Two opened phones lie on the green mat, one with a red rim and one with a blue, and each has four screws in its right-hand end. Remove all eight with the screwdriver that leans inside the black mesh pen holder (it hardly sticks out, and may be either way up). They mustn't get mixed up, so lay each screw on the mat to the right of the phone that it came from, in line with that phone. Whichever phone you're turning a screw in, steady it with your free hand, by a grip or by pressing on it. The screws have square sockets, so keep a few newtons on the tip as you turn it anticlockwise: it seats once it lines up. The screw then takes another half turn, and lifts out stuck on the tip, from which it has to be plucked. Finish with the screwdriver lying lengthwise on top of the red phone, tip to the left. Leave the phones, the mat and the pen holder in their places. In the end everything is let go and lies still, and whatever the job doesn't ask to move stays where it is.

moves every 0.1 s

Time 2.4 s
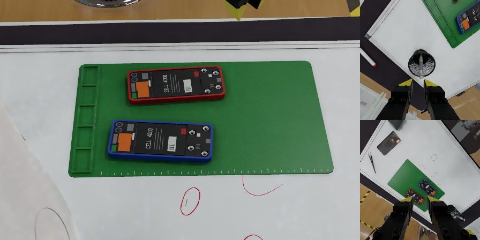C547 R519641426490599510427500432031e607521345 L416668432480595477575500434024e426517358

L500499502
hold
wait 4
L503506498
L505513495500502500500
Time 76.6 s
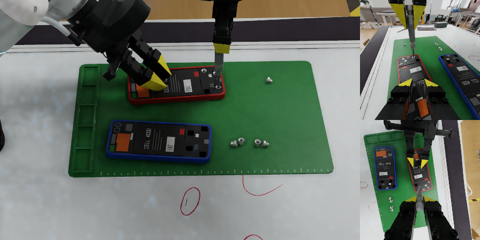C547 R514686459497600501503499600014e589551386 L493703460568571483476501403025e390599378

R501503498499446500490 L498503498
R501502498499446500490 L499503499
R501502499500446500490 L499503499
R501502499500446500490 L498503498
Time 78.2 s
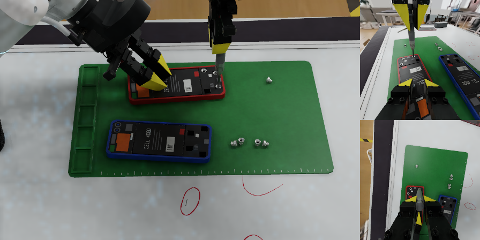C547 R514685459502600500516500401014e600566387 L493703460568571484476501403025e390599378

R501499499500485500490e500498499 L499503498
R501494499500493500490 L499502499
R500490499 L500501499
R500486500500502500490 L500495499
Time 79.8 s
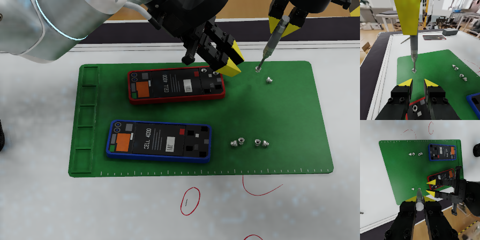C547 R537682463471596505407471523014e621565370 L525698464568571484476501403025e408598390

R513515497495518504490 L531507501
R504512497498508502490 L524513497
R501507498 L519517495
R499502499e497497502 L510516495
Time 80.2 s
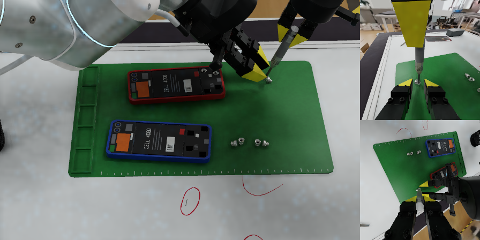C547 R540685462469595505411469535014e622567369 L534701464568571484476501403025e415600393

Re497496502 L505511496
L501505499
R498500499 L501502499
R498500499 Le504496502
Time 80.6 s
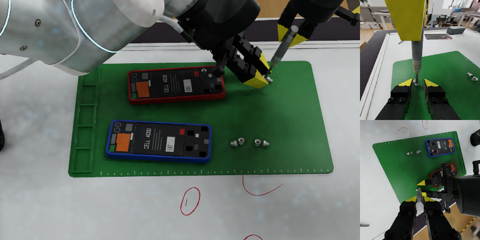C547 R540685462469595505411469535014e622566370 L535704463568572483476500403025e417600394

Le504496502
L502500498
L502499498
hold
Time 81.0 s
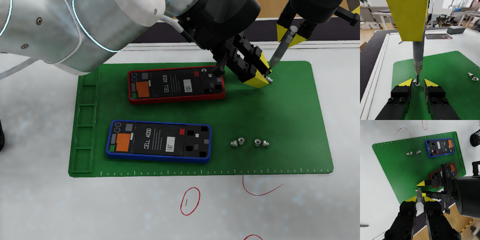C547 R539685462469595505411469535014e622566370 L535704463568572483475501403025e418599394

hold
hold
hold
hold
hold
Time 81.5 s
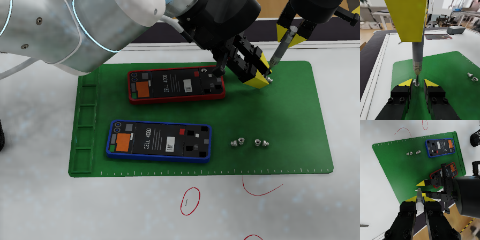C547 R539685462469595505411469535014e622566370 L535704463568572483475500403025e418599394

L500500500500500500476
L500500500500500500476
L500500500500500500490
L500500500500500500493
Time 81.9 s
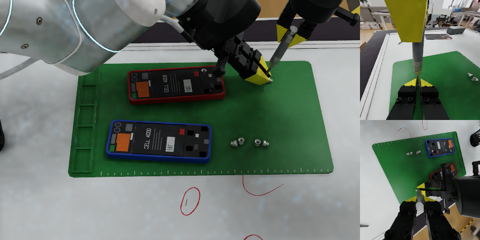C547 R539685462469595505411469535014e622566370 L535704463568572483475500403008e418599394

R501497500 L500500500500500500493
R502495500 L500500500500500500493
R503489500499503500490 L499501501
R505484499498506501490 L498501501
R504485500493524502490 L497502501
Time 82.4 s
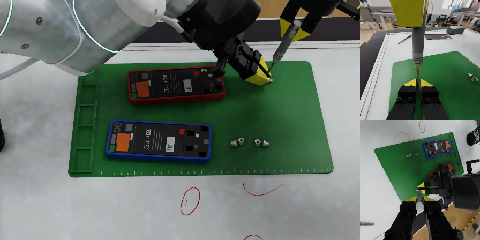C547 R541682462469595505416470546014e621562368 L535704463568572483475500403008e418599394

R503490500487542503490 L496503502
R501494499485548503490 L496503502500500500517
R501497497484551504490 L497501501500500500517
R499500496483551503490 L495494502500500500513
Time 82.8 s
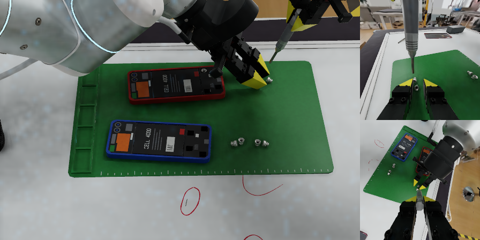C547 R541678463467594508475484596014e615553369 L534704463567572483475501403023e417599394

R497501495483551503490 L491487503
R476502500484550496490 L476483503
R456504502483549490490 L463481502
R432504506487545486490 L445486500
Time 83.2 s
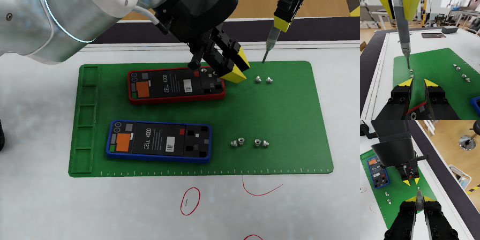C547 R533678464481598507554505584014e593541376 L523700462566573482474500404024e408597390

R424505507489545484490 L434492498
R440506507494531488490 L432497496
R456505510499518493490 L435499496
R479502506500507497490e498512509 L455504497
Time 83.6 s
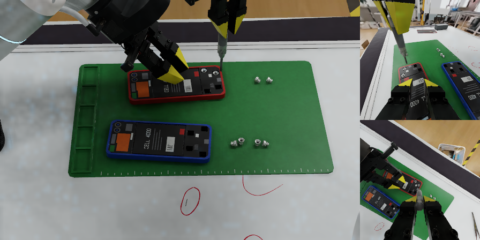C547 R514682465499600502584500554014e566538384 L498699461567572483475501403024e393596381

R492498506e513510505 L473509499
R498496507 L490507498
R501498504 L496503499
hold
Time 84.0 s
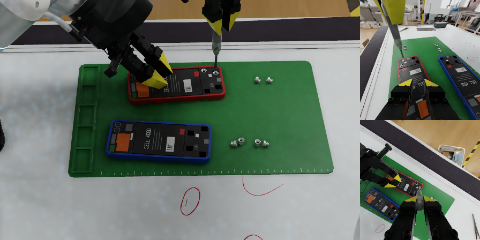C547 R513681466498600502584500554014e569540385 L493701460567572483475501403024e390596379

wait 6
R500502501 L500502500
R500504501 L500503501
R500509501e513513505 L499505500
R500512501e517517507 L498506500
R500511501 L499505499
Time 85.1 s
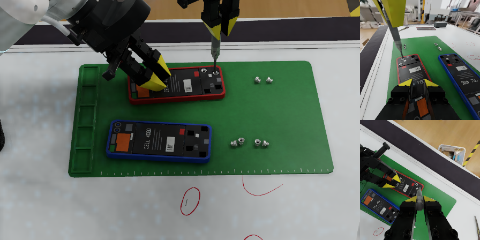C547 R513685467498600502584500554014e573544387 L493703460568572483475501403025e390597378

R502510500500499500490 L499503500
R502507499500490500490e517513503 L499503499
R501506497500482500490e523515503 L499503499
R500504498500476501490 L499503499
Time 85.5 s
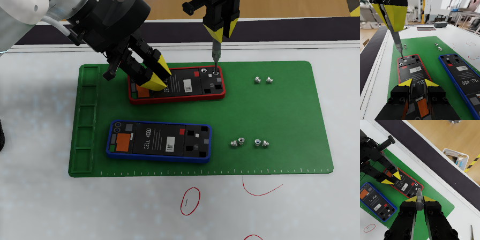C547 R513686467497600503572500570014e579548388 L493703460568571483475501403025e390598378

R501504498499470500490 L499503499
R501504497499459500490 L499503499
R501504498499449500490 L499503499
R501503498499447499490 L499503499
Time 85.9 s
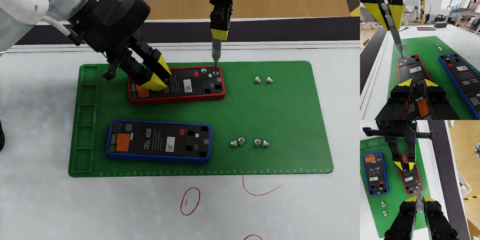C547 R513686467496600501511500599014e585553388 L493703460568571483475501403025e390598378

R501503499500446499490 L499503499
R500502499499446500490 L499503499
R501502499499446500490 L499503499
R500502500500446500490 L499503499
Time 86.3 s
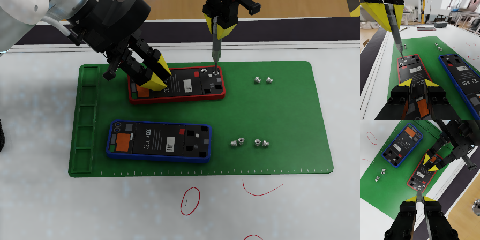C547 R513686467497600498432499573014e589558389 L493703460568571483475501403025e390598378

R500502500500446500490 L498503499
R500501500500446499490 L498503499
R499501500500446499490 L499503499
R499501500499445500490 L499503499
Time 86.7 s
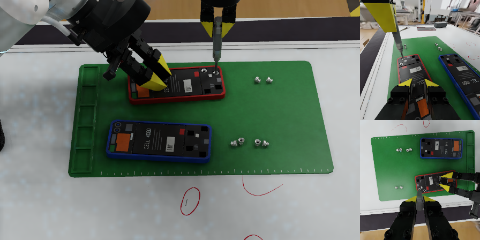C547 R513686467500600497400500496014e591562390 L493703460568571483475501403025e390598378

R499501500499446500490 L498503499
R499501500500446500490 L498503499
R499501499500446500490 L499503499
R499501499500446500490 L499503499
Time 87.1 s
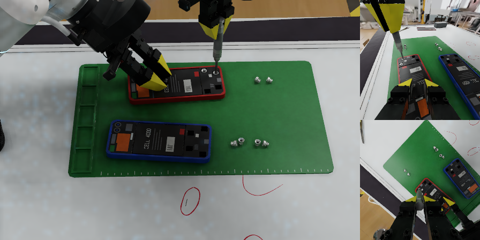C547 R513686468502600498437500422014e592565390 L493703460568571483475501403025e390598378

R499501499500445500490 L498503499
R500501498500446500490 L498503499
R500501498500448500490 L499503499
R500500498500465499490 L499503499
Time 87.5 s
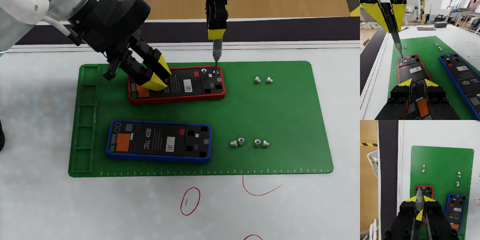C547 R513686468503600500510500401014e594567390 L493703460568571483475501403025e390598378

R500499498500482499490 L498503499
R500495499500492500490 L499502499
R500491499
R500487500501501501490 L500496500
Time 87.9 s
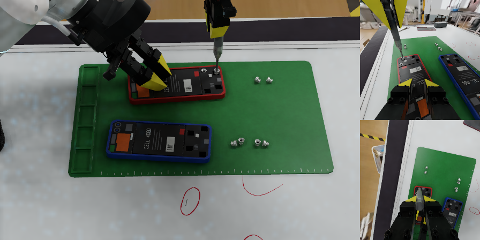C547 R513684468503600501521500402014e595566389 L493703460568571483475501403025e390597379

R501485500501502501490 L501490500
R512489497500520504490 L509486501
R521494496501538507490 L515485501
R535500495499548508490 L530491502
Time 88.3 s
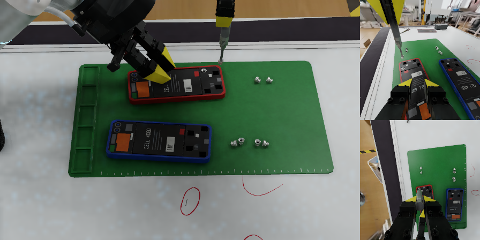C547 R517679467496600502480501402014e602565385 L496698461568572484476500403025e392595380

R539504492497553509490 L543496503
R541506492495554509490 L551499502
R541506491493554510490 L550501502
R540506491491553510490 L547502503
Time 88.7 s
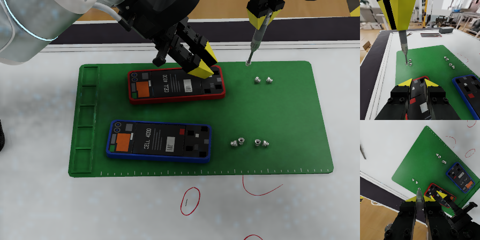C547 R532680466483598503415486449014e614564376 L514698463568571484476500403025e401597386

R540506491490553510490 L547502503
R538506492488552510490 L547502503
R537507490487550510490 L547502503
R527511493491534507490e512499486 L542505502
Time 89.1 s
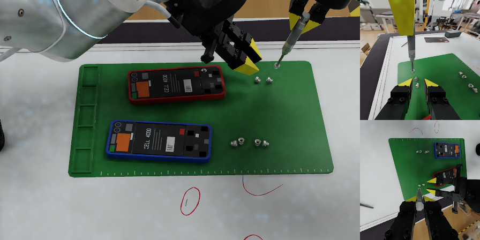C547 R545681465470595505407470523014e623565368 L533697465569571483476500403025e414597393

R517516493494518504490e505501495 L538508500
R506513493497508501490 L527515497
R501508496 L519519494
R498503498 L509517494e522491507
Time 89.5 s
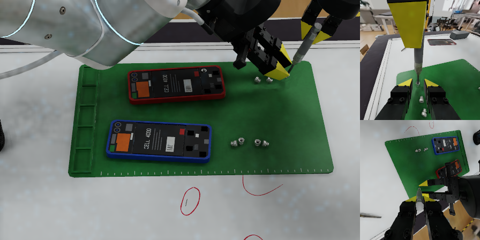C547 R549685463469595505411469535014e624565367 L543701465569571484476501403025e425596397

R498501498 L503513495e515491505
L502507496
L501504497
L501501498
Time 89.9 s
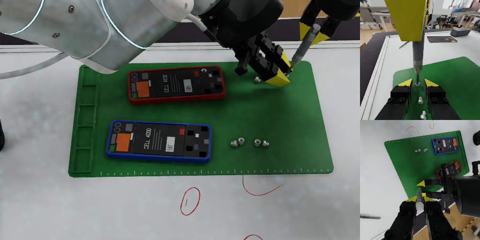C547 R548685463469595505411469535014e624565367 L544704464568572483475501403025e428594398

hold
L502499499
L501499499
hold
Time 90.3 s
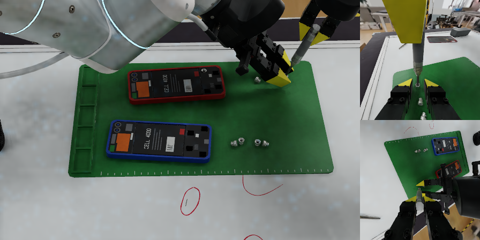C547 R548685463469595505411469535014e624565367 L544703464568572483475501403025e428594398

hold
hold
hold
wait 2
L500501500500500500475
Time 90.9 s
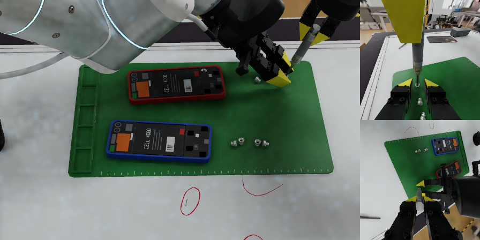C547 R548685463469595505411469535014e624565367 L544703464568572483475501403018e428594398

L500501500500500500475
L500501500500500500489
L501500500500500500493
R501498500 L501500500500500500493
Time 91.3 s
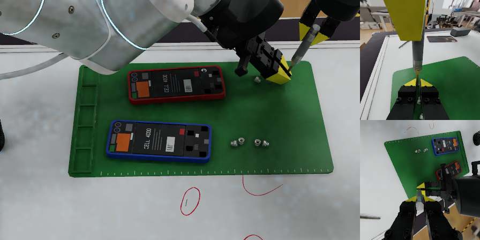C547 R548685463469595505411469535014e624565367 L544704464567572483475500403008e428594398

R502496500 L501500500500500500493
R503490500499503500490
R503485500498506501490 L500501500
R501486500493524503490
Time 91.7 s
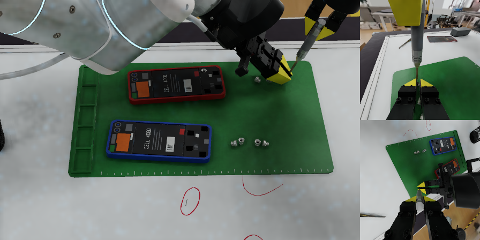C547 R550682463469595505417470546014e624562365 L544704464567572483475500403008e428594398

R501490499487541504490 L500502500
R500495497485547503490 L500501500500500500517
R500498496484550503490 L500501499500500500518
R497500494483550504490 L495495501500500500513
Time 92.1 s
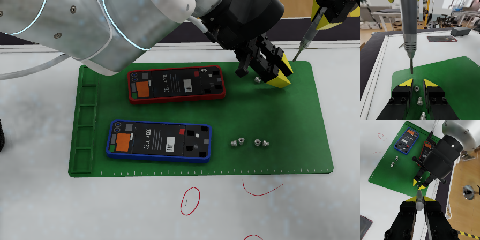C547 R551678464467594508475483595014e618553366 L544704463567572483475500403023e427594398

R495501493483550504490 L490489502
R474503497485543499490 L474483507
R453504499486536494490 L460481508
R430504502489530491490 L444485507500497498500
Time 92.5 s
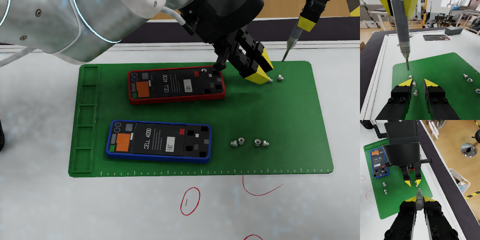C547 R542678465477597508542503591014e600542373 L532700462566573482473500404024e415597393

R422504504491528489490 L435490502500498498500
R420505506493527489490 L430493498
R420503508494527489490 L429495497
R441504508497518492490e456510518 L437498497
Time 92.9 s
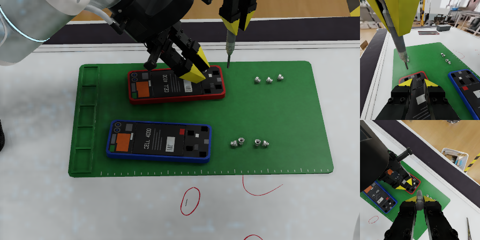C547 R516681465496600502578502563014e569537383 L506699461567572482474500403024e397596384

R459503510500508496490e486516514 L444502497
R481502508500504499490 L465505498
R490499506 L482507500
R497499502e510506502 L495505500
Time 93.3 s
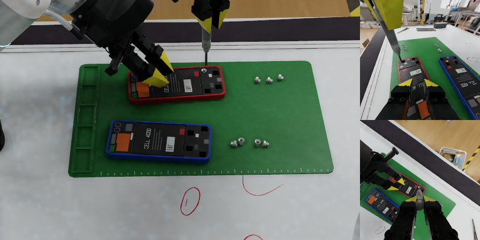C547 R509682467499600503581499559014e566540386 L494701460567572483475501403024e391596379

R498500501e510505502 L498503500
R498500502 L498501501
hold
hold
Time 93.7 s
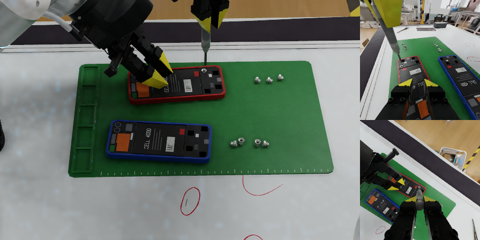C547 R509682468499600503581500559014e567541386 L493701460567572483475500403024e391596379

hold
hold
hold
hold
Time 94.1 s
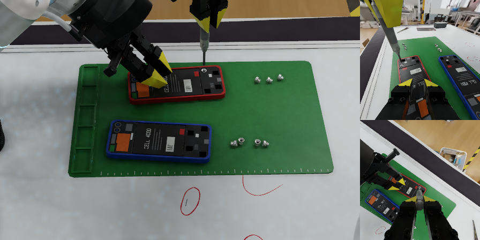C547 R508681468498600503581500559014e568542387 L493701460567572483475500403024e391596379

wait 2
R500502501500497501490 L500502500
R500504502501494501490 L500503500
R501508502501495500490 L499505499
R501511501500495500490e518518506 L499506499
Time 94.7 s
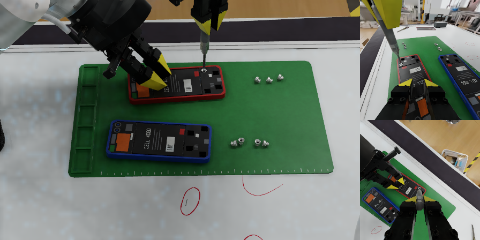C547 R508684468498600503576500565014e569544387 L493702460567572483475500403024e391596379

R500511500500497500490e523520506 L499505499
R499509502500499501490 L499503500
R502507500500491500490 L499503499
R502506497500483500490e515512502 L499503499
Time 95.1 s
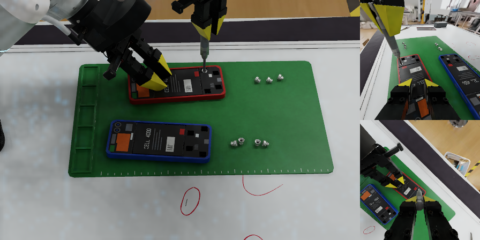C547 R508686469497600504569499573014e576549389 L493703460568571483475501403025e391597379

R501504497500476500490e519514502 L499503499
R501504498499470500490 L498503499
R501504498499459500490 L498503499
R502503498499449500490 L498503499
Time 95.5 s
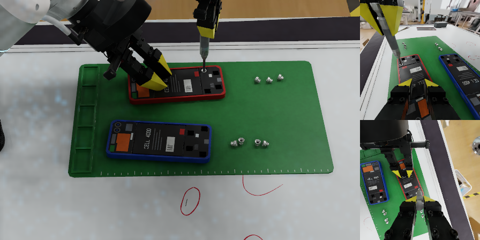C547 R508686469495600502518499598014e582554390 L493703460568571483475501403025e391597379

R501503499499447499490 L498503499
R501503499499446499490 L498503499
R501502500500446500490 L498503499
R501502500500447500490 L498503499
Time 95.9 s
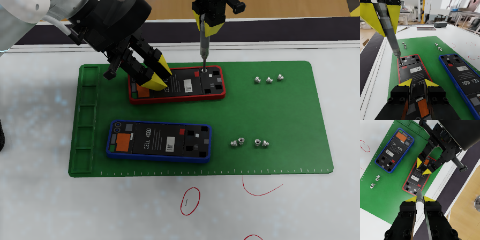C547 R509686469496600498438499578014e586560391 L493703460568571483475501403025e391597379

R500502500500446499490 L498503499
R499501501500446499490 L498503499
R499501501499446499490 L498503499
R499501501500445500490 L498503499
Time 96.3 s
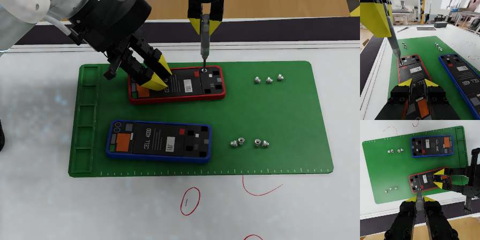C547 R509686469500600496400500504014e587563392 L493703460568571483475501403025e391597379

R499501500500445500490 L498503499
R499501500500446500490e497503502 L498503499
R499501499500446499490 L498503499
R499501499500445499490 L498503499
